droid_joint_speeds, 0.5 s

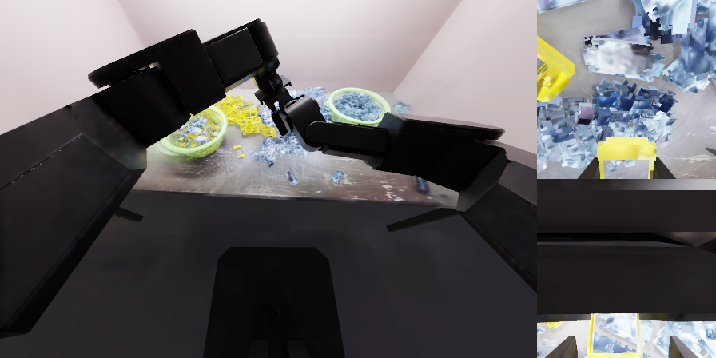R joints -61 21 85 -100 -31 -50 66, 640 -30 113, 78 9 -62, 38 -85 35, 46. L joints 75 -6 -72 58 112 68 -62, 668 -15 105, -5 -39 -92, 40 -85 34, 26. Torso joints 120. Base. Camera 219 24 441, 49 0 -87, 1 -100 0

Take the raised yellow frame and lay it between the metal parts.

[0.02, 0.00, -0.01, 0.00, -0.01, 0.02, -0.01, 0.87, 0.00, 0.00, 0.00, 0.00, 0.00, -0.01, 0.00, 0.87, 0.000, 0.000, 0.000, 0.000]
